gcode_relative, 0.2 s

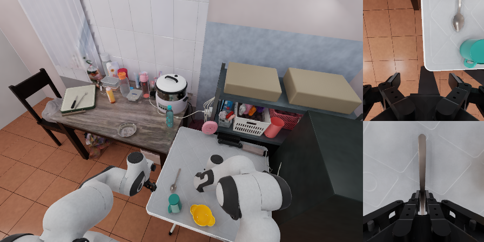R 455 -177 65, 0 0 -100, -92 38 0, 8. L 333 208 208, 0 0 -100, -26 -97 0, 85. Camera -47 -11 1188, 69 4 -72, 10 -99 3

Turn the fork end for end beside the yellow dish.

T1 G91 G1 X-7.9 Y-14.8 Z3.0 A-0.2 B0.4 C20.7 S0.3
